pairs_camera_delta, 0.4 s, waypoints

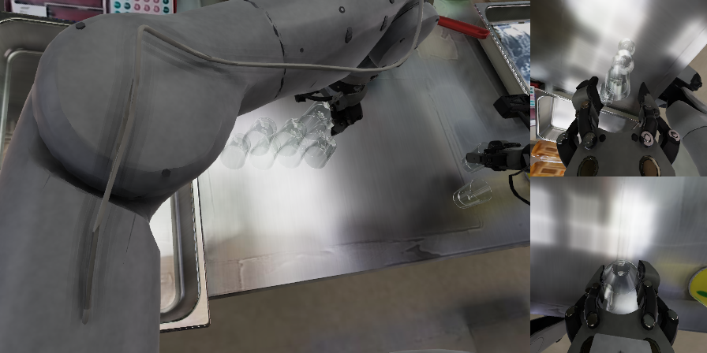R 455 -44 890, -38 -9 92, 92 -15 36, 53. L 95 -102 674, -11 29 95, 57 80 -18, 63. Camera 704, 26 -39 -88

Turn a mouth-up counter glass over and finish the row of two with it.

R: position x=-102 y=-12 z=-113 rotation rx=-8.2 ry=-21.9 rz=+1.1 grip=-7 | L: position x=-15 y=+23 z=-56 rotation rx=+17.4 ry=+20.2 rz=-2.1 grip=+1
